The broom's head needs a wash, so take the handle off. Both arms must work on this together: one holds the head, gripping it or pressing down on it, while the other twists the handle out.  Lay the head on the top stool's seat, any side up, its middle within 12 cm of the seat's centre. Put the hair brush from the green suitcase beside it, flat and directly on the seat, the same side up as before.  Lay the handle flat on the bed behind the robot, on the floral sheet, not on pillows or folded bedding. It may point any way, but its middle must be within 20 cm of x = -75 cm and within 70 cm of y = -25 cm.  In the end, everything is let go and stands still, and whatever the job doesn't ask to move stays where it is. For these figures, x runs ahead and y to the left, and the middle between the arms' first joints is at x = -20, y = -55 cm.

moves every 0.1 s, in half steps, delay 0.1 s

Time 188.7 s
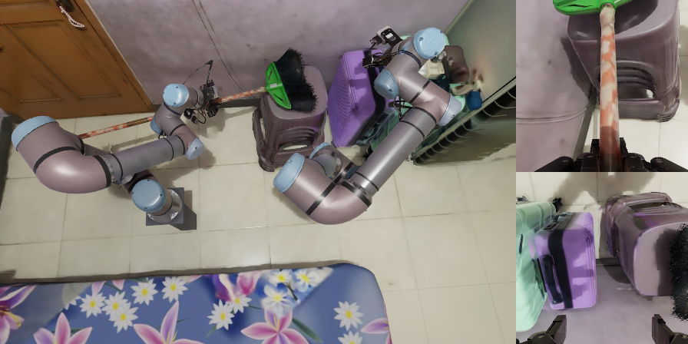C572 R605736428495589545400496496087 L454795425533585540528532409021

R433538535481490508500
R403552547475486509500
R369568555469482507500
R337584558462478506500
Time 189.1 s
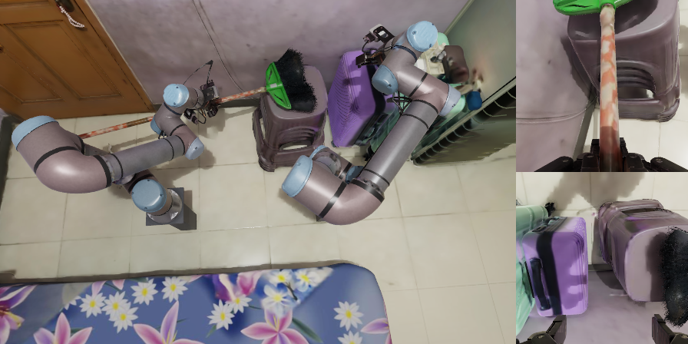C572 R596741432490592537401492492087 L454795425533585540528532409021

R309598555460476500500
R284610548457476495500
R264618534459474488500
R313592520469480489500
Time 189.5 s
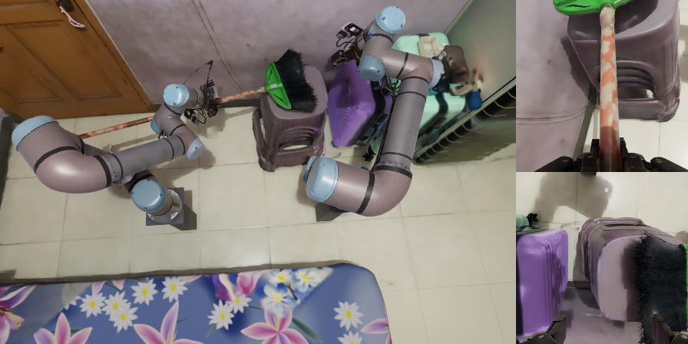C572 R573753439486597520402489484087 L454795425533585540528532409021

R307594505472480485500
R308594491476482483500
R302598477478482480500
R309596468482482480500
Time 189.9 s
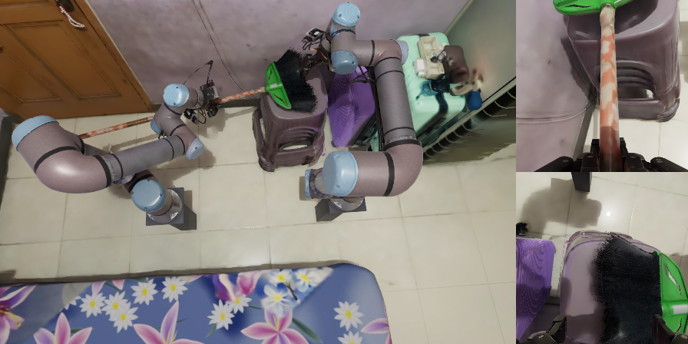C572 R550765440491599507403493477087 L454795425533585540528532409021

R333586464486484479500
R372566468490486485500
R415544477495492489500
R450524487497494494500
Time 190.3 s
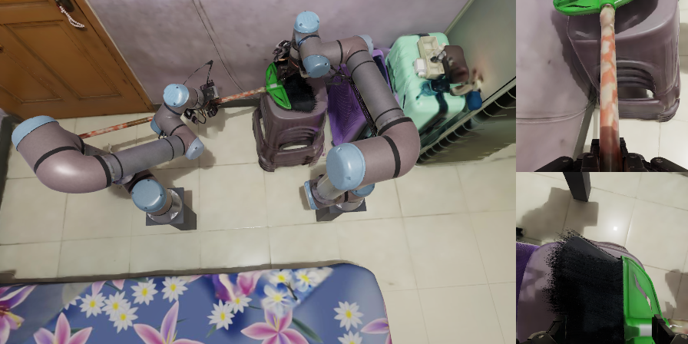C572 R531774436499600500404499471087 L454795425533585540527532409021

R475512495
R488504497
R494502501
hold
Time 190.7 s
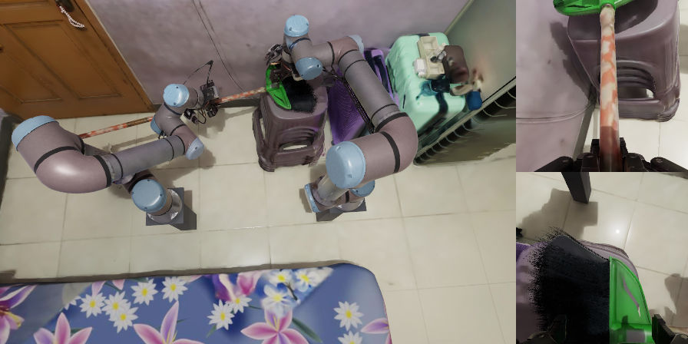C572 R528776435500600500405500470087 L454795425533585540527532409021

hold
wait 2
R498510500500500500460 L500508502
R498522500500500500460 L500518502
R498534500500500500460 L500526502
